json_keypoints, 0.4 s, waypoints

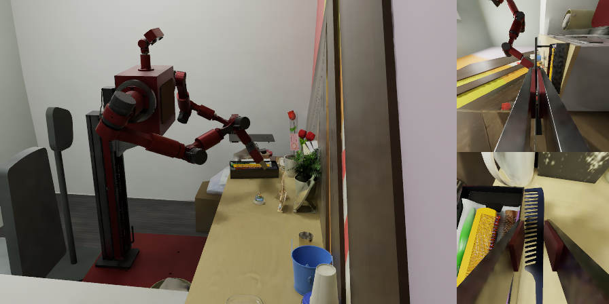R 538 154 85, 52 20 -83, 25 -96 -7, 23. L 362 503 138, 14 -99 -1, -1 1 -100, 2. Camera 564 -1837 882, -10 93 -34, 99 10 0
{"right": {"points": [474.8, 129.9, 183.8, 532.4, 174.4, 86.1, 543.1, 133.4, 83.0]}, "left": {"points": [345.6, 621.4, 138.9, 362.1, 502.7, 126.6, 362.3, 502.4, 148.7]}}

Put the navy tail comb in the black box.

{"right": {"points": [440.1, 183.1, 201.3, 505.2, 214.8, 104.6, 509.6, 186.4, 102.6]}, "left": {"points": [346.0, 620.7, 138.7, 362.8, 501.9, 128.0, 362.9, 501.8, 148.0]}}
